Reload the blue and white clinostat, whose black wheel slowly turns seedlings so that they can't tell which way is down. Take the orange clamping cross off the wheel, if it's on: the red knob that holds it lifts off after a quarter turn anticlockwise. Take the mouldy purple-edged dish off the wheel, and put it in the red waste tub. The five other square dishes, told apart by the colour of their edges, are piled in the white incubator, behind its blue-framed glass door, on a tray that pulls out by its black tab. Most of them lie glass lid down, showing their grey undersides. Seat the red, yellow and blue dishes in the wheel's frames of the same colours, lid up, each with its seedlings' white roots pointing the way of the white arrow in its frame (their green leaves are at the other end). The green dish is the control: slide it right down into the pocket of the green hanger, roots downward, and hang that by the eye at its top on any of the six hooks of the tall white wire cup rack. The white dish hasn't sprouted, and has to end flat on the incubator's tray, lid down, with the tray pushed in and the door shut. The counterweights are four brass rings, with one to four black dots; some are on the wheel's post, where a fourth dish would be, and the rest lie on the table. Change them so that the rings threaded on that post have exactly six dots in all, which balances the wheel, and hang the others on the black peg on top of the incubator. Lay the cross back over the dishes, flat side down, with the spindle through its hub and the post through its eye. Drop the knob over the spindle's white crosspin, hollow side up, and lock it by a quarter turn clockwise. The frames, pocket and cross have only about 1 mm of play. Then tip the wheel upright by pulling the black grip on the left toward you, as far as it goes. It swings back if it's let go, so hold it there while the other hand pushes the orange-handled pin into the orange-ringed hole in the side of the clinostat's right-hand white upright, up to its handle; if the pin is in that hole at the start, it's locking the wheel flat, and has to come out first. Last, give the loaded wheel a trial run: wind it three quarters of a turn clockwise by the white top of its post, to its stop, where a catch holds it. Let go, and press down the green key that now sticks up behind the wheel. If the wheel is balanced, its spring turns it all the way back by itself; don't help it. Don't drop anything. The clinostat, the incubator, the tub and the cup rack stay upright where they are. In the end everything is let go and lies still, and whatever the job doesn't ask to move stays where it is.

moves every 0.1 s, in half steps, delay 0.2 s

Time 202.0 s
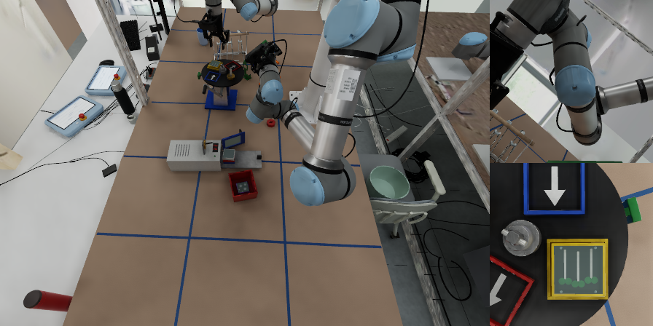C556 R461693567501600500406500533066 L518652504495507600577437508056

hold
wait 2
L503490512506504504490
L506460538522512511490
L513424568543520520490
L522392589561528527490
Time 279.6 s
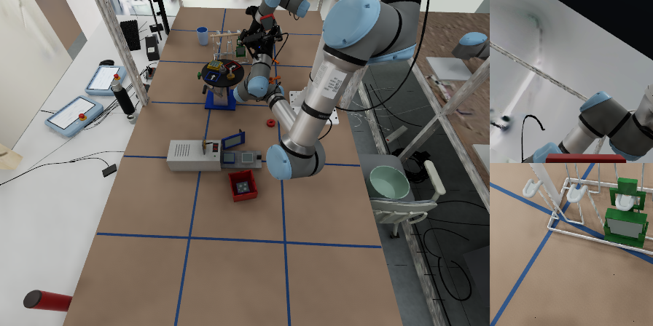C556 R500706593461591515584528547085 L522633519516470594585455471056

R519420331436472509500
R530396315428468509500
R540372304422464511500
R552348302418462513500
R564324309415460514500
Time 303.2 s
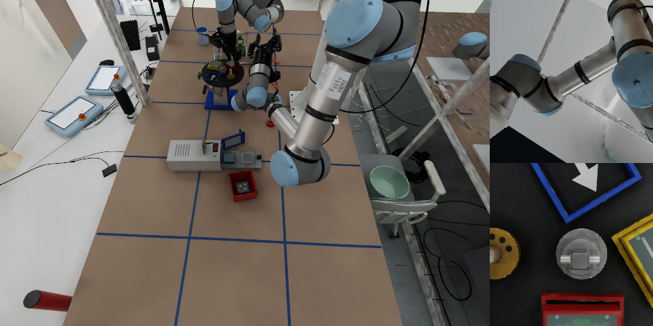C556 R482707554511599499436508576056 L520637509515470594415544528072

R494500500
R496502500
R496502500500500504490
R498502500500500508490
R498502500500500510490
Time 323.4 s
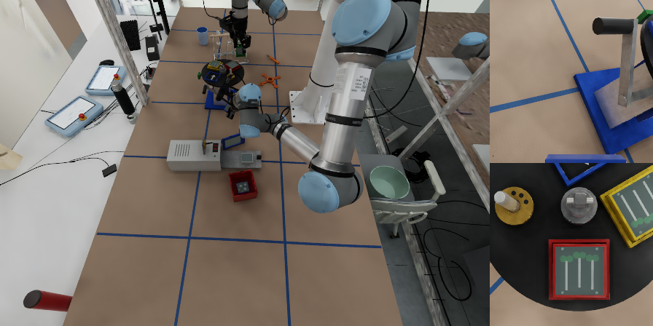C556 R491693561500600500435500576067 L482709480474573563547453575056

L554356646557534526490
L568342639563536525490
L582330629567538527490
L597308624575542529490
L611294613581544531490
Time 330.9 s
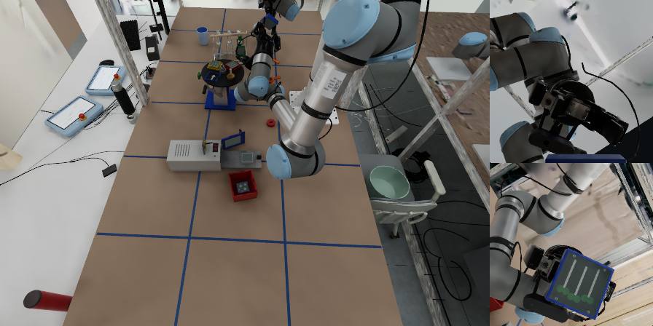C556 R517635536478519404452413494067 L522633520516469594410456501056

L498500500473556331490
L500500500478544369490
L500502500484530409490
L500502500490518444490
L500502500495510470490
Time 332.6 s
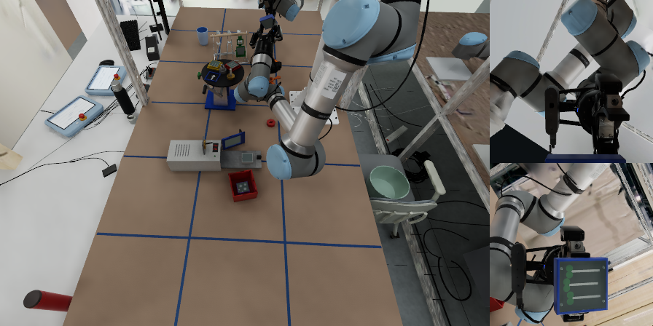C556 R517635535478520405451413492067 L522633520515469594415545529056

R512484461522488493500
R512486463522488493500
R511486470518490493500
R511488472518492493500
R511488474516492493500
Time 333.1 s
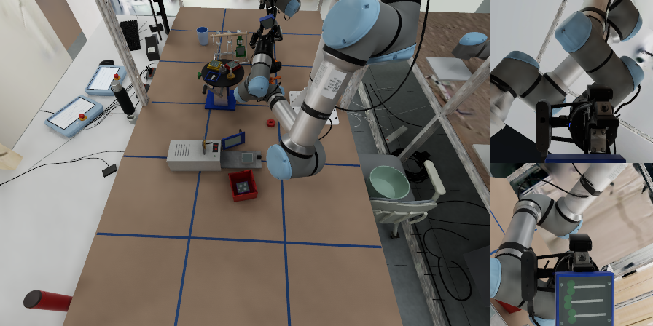C556 R519633530485531406449416480071 L522633520515469594415544529056

R511488474514492493500
R509490476514492495500
R509490478512492495500
R507492482512494495500
R503498484508496498500
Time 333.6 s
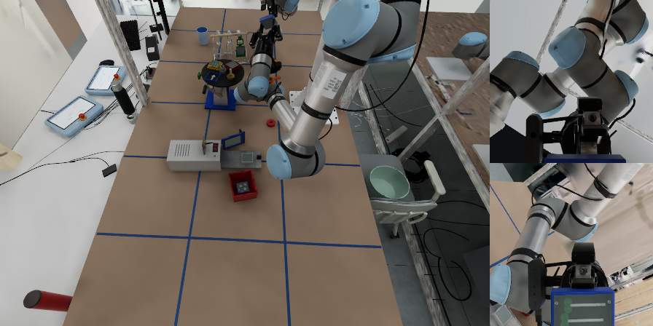C556 R520632526490539408447420472071 L522633520515469594415545529056

R501500484
R499504486
R499504486
R499506486
R501506488
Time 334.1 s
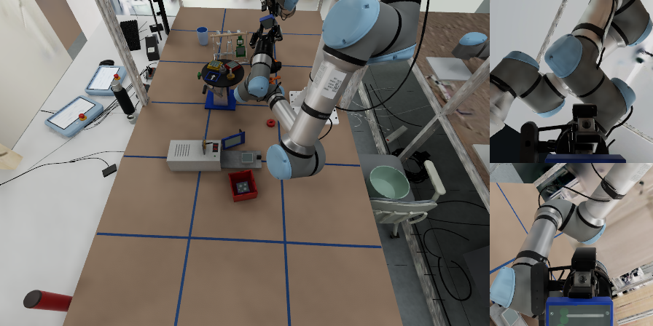C556 R520631524492542410447421468071 L522633520515469594415545529056

R499506488
R502506490
R500504490
R500504490
R500504492
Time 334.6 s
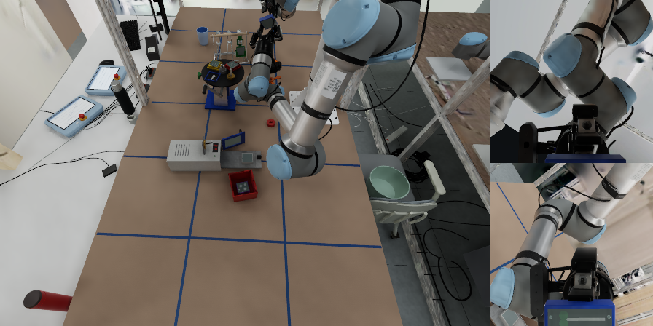C556 R520632522492542410447421468071 L522633520515469594415545529056

R502504492
R502504492
R502504492
R500504492
R500504492
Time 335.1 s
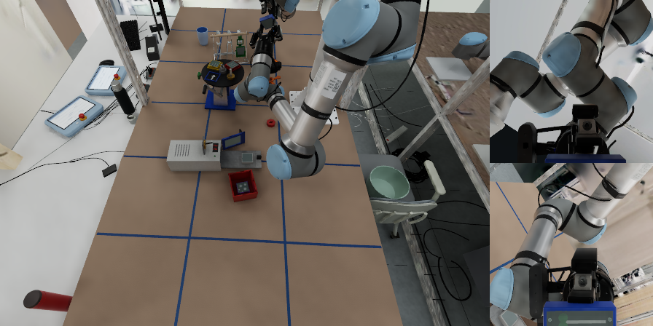C556 R520633521492542410447421468071 L522633520515469594415545529056

R500504492
R502504492
R502504494
R502504494
R502502496
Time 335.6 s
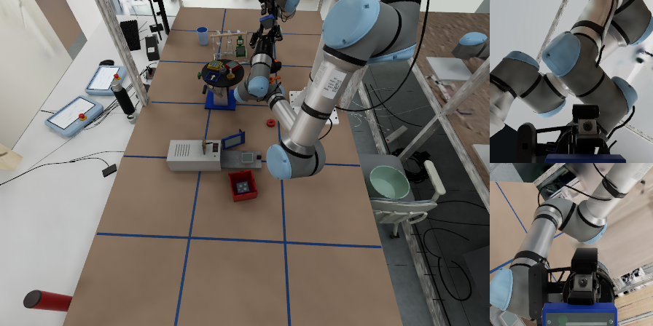C556 R520633520492542410447421468071 L522633520515469594415545529056

hold
hold
R500502498500500500460
R500502500500500500460
R500502500500500500460
hold
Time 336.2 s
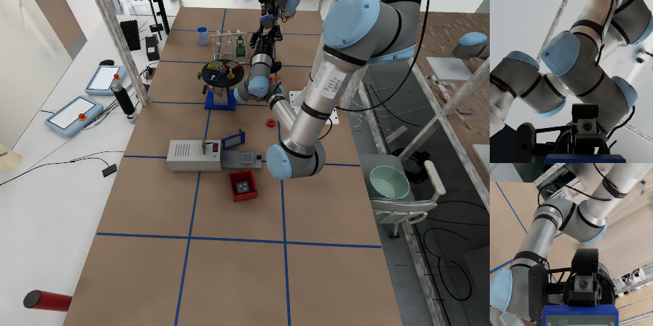C556 R520633519492542410447421468071 L522633520515469594415545529056

R500500500500500500460
R500500500500500500460
R500500500500500500460
hold
hold
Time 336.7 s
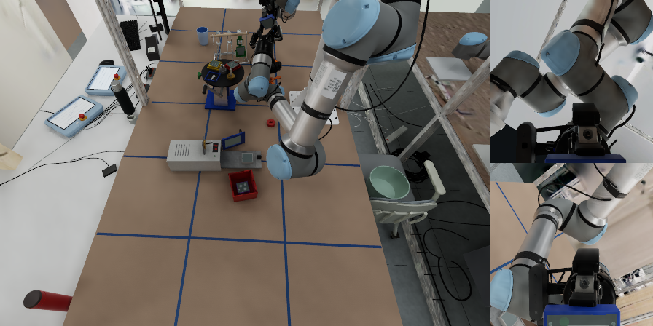C556 R520633519492542410447421468056 L522633520515469594415544529056

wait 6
L500500502500500500516
L500500502500500500516
L500500502500500500516
L500500502500500500516
L500502502500500500512
L500502500
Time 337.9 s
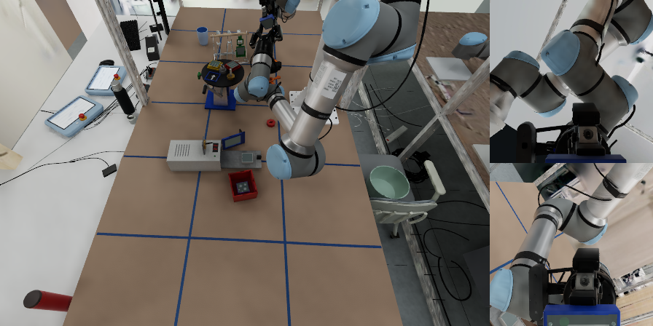C556 R520633519492542410447421468056 L522633520515469594415544529072

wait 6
L500504492
L497506484
L497508476
L495508474
L495506474
L495506474
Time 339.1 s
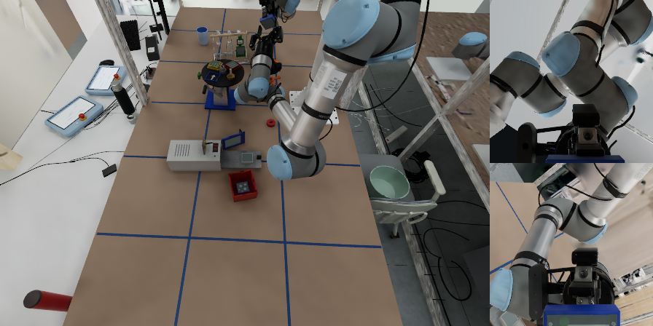C556 R520633519492542410447422468056 L522634518515469594415545529072

L495506476
L495504478
L495504480
L495504482
L495504484
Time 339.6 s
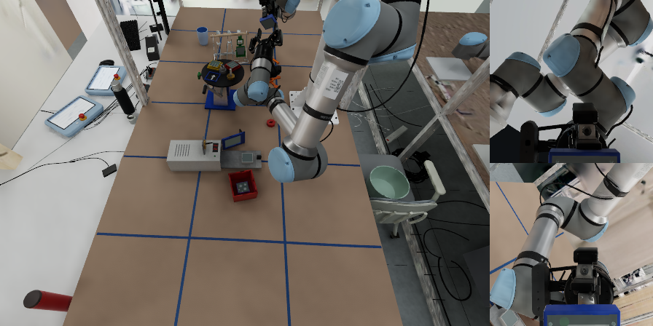C556 R520633519492542410447422468056 L522635515515469594415545529072

L495502486
L495502486
L497502488
L497502488
L498502490
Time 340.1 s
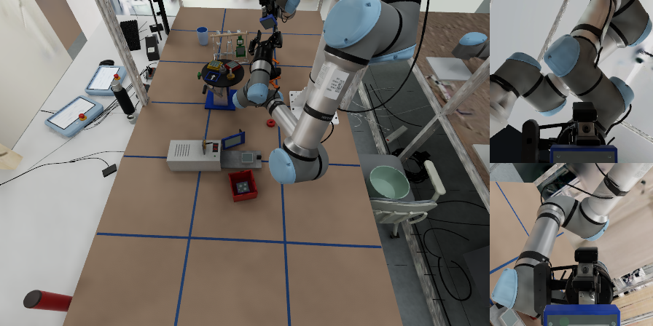C556 R520633519492542410447422468056 L521636513515469594415545529072

L498502490
L498500490
L496500490
L496500490
L496500490
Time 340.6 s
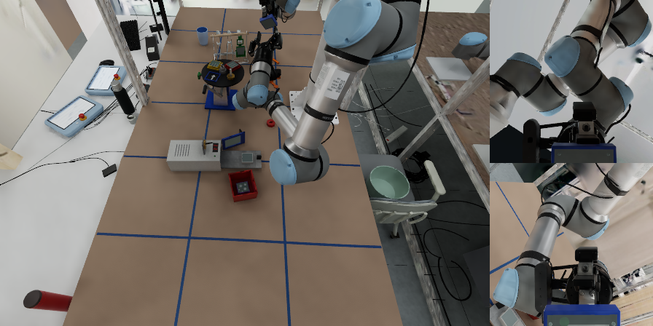C556 R520633519492542410447422468056 L521636511515469594415545529072

L498502490
L498502490
L498502490
L498502492
L498500494
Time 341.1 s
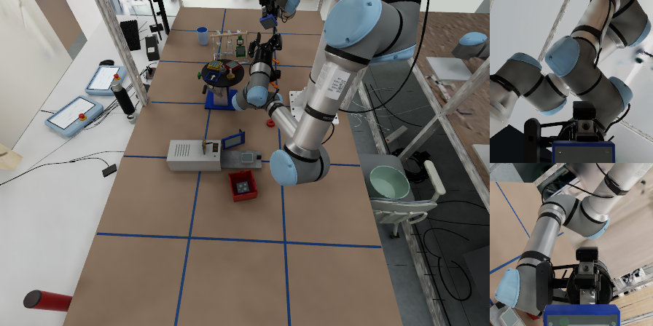C556 R520633519492542410447422468056 L521636510515469594415545529072

L498500496
L498500496
hold
hold
hold
hold
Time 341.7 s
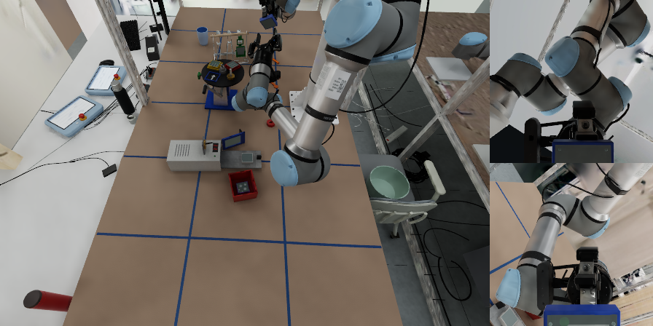C556 R520633519492542410447421468056 L521637509515469594415544529072

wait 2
L500504500498498500500
L498516494496492504500
L497536486490484508500
L497558474485474515500
L496584462479464521500
L498606448469456529500
L499624436461452536500
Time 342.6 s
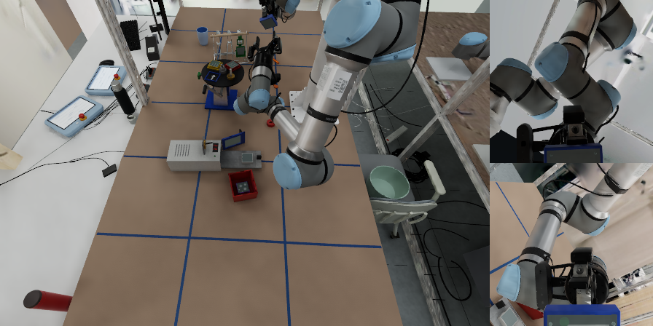C556 R520633519492542410447421468056 L520642507509474596411542520072

L501636424452452542500
L504644412444454548500
L508644404438460553500
L512638397434466555500
L514626397434474553500
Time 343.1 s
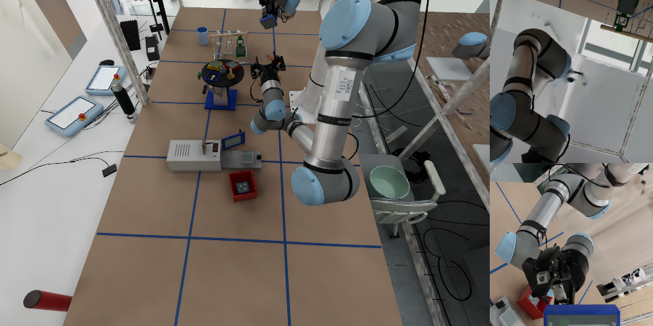C556 R520633519492542410447421468056 L519661496488496599403523489072

L514608403438480549500
L514588415446488540500
L511564437459492530500
L508540460473496519500
L505522476484498511500
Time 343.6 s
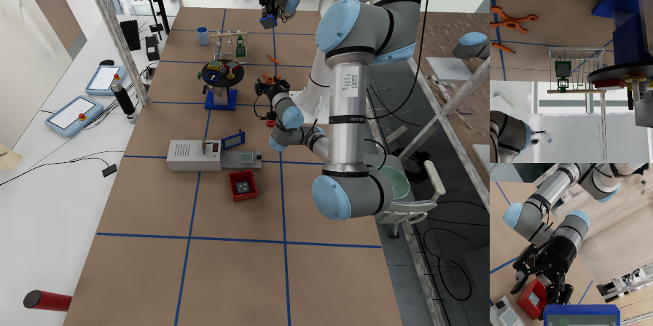C556 R520633519492542410447421468056 L521678482474522594404493475072

L503510488492500506500
L504504496
hold
hold
hold
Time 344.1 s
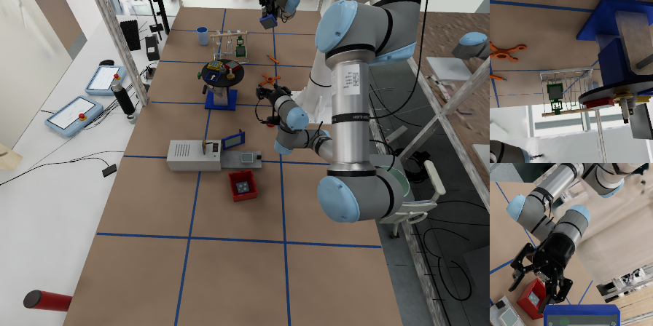C556 R520633519492542410447421468056 L521681479472527592404486475072

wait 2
L498506500498498500500
L494520498492498504500
L490544496480496511500
L486574495467494519500
L483606487451494528500
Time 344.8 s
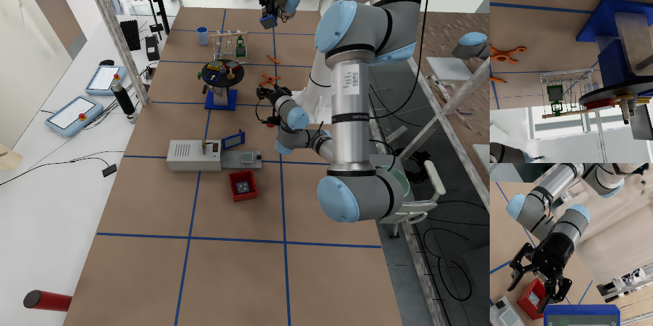C556 R520633519492542410447421468056 L521682479471528591405484475072

L483636479437494537500
L484660465422498545500
L490678446408506552500
L497690428396514556500
L504692410384524561500
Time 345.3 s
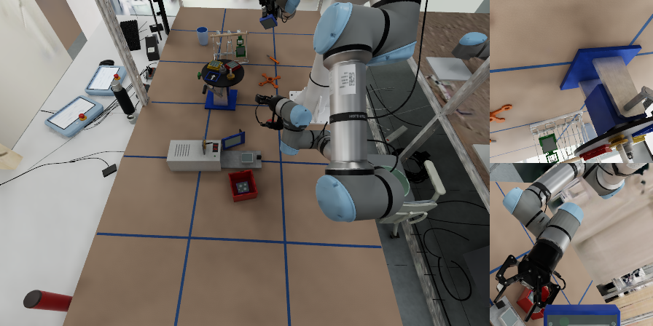C556 R520633519492542410447421468056 L519701476462548579410461480072

L511688391377534563500
L517676375371544566500
L522658365367556564500
L524636359364564562500
L526612359364570558500
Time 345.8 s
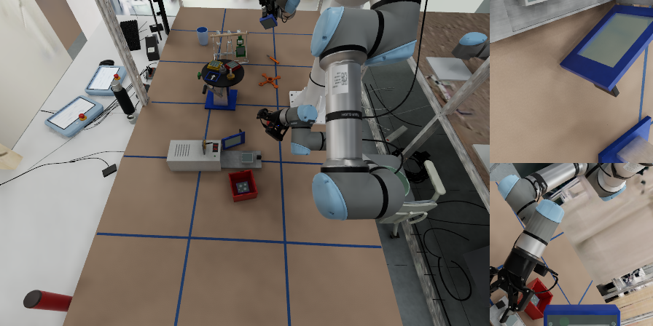C556 R520633519492542410447421468056 L520730461450574546429435527072

L524588365368574554500
L523566377374576549500
L519546391384574543500
L518530407395570536500
L515518425411562530500
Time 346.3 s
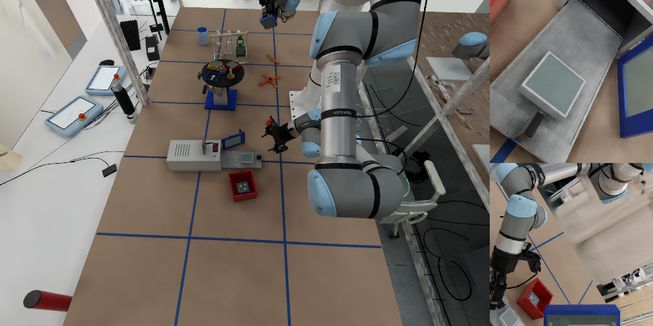C556 R520633519492542410447421468056 L524745441438578513468460586072

L512510441429550523500
L508504460449538516500
L505502476466524509500
L501500486480514505500
L500500492490506502500
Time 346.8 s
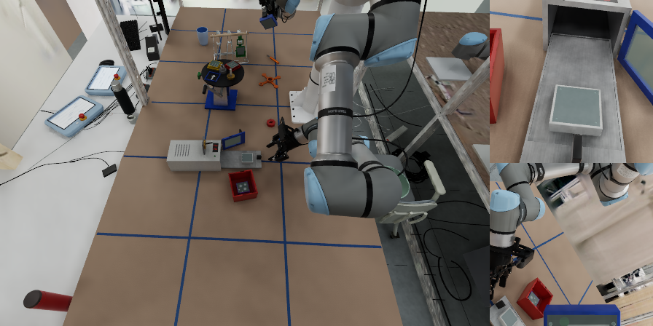C556 R520633519492542410447421468056 L526747431430572501497496600072

hold
hold
hold
hold
hold
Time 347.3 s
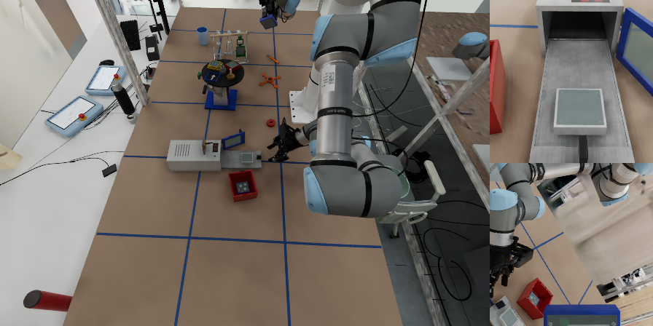C556 R520633519492542410447421468056 L526747430429571500500500600072

R498502500500502498490
R492508496502504494490
R484516493505508488490
R473530487509514478490
R461540484513520469490
R451552480514528459490
R439564477518534451490
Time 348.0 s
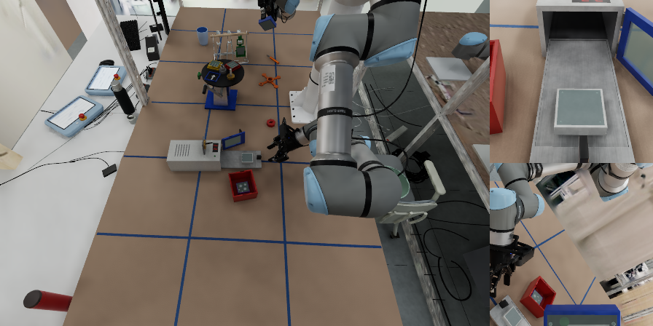C556 R518636518491545411441426468056 L526747430429571500500500600072

R431574475520542445490
R423584475521550439490
R417590475523556433490
R411596478525564429490
R407600480527570425490
